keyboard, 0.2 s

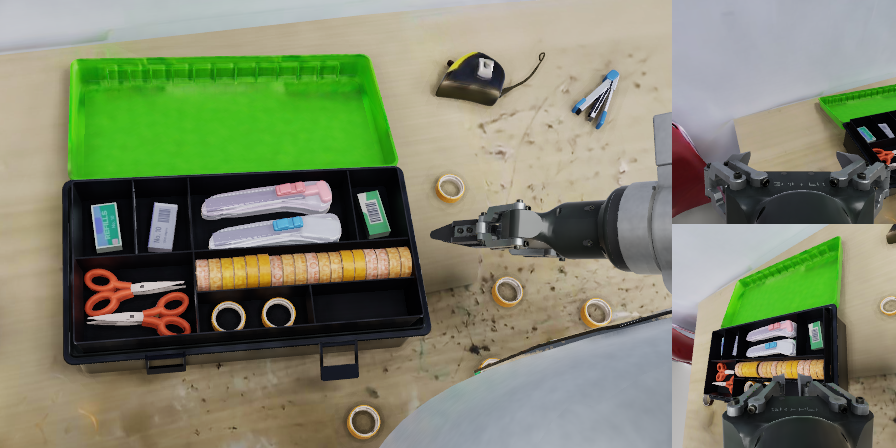R 221 729 338, -62 74 26, 78 60 16, 15. L -334 657 201, 8 58 81, 99 2 -12, 102. Camera 932, 14 90 42, 99 -16 0

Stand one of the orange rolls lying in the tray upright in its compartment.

R> a48 f18 s15 k6 q1 l7
